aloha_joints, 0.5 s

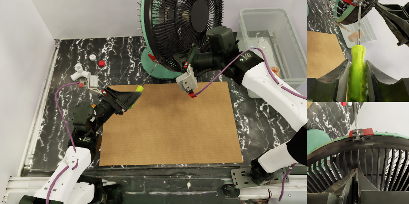R joints 27 84 79 -28 -35 -106, 363 -43 300, 36 82 -45, 24 38 89, 0. L joints -16 54 24 34 30 -59, 272 111 248, 70 -72 5, -42 -35 84, 23. Camera -171 63 942, 50 -1 -86, -11 -99 -5
[-0.287, 0.947, 0.414, 0.599, 0.523, -1.033, 0.26, 0.470, 1.462, 1.383, -0.489, -0.610, -1.846, 0.00]

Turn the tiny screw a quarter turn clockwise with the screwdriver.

[-0.289, 0.954, 0.427, 0.596, 0.516, -1.031, 0.00, 0.470, 1.462, 1.383, -0.489, -0.610, -1.846, 0.00]
